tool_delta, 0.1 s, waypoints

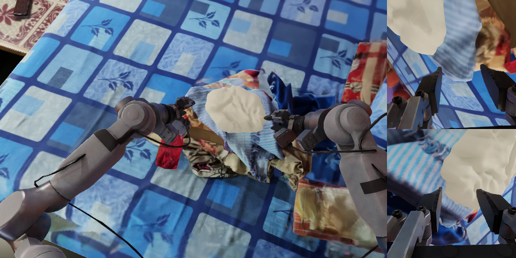R 244 882 464, -37 80 48, -63 -59 51, 42. L -16 906 536, 42 71 57, -63 68 -38, 43. Camera 1076, 0 89 45, 100 0 0

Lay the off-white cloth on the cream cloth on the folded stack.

R499502507500500500499 L500500500500499500499
